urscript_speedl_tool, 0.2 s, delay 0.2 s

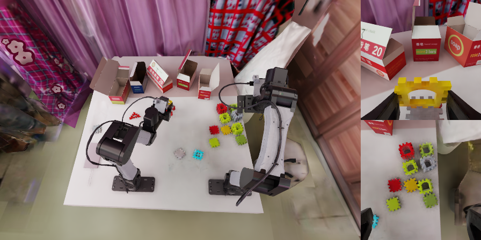R 290 650 408, 1 90 44, 100 0 -2, 98. L -70 833 542, 36 23 90, 93 1 -38, 50. Camera 944, 0 88 47, 100 0 0

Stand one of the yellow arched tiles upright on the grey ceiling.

speedl(in_tool([0.000, 0.000, 0.000, 0.00, 0.00, 0.00]), a=5) # right
rq_move(0) # right
speedl(in_tool([-0.056, 0.001, 0.019, 0.01, -0.24, -0.01]), a=5) # left
rq_move(134) # left
